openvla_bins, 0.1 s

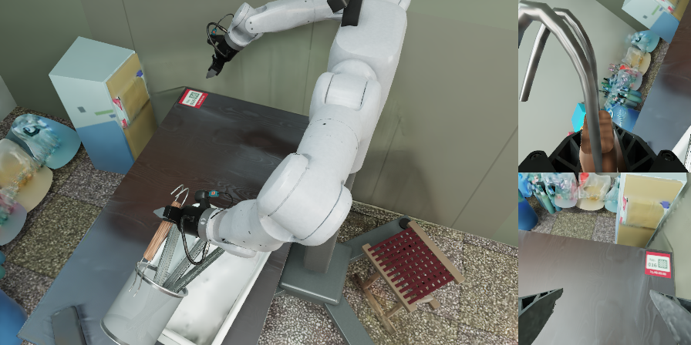R -170 -367 1505, -57 42 71, 19 -77 60, 82. L -243 105 1032, -85 -10 52, 46 33 82, 16. Camera 1327, 0 -61 -79

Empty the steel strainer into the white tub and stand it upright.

128 128 128 128 128 128 254 131 129 134 118 126 133 0
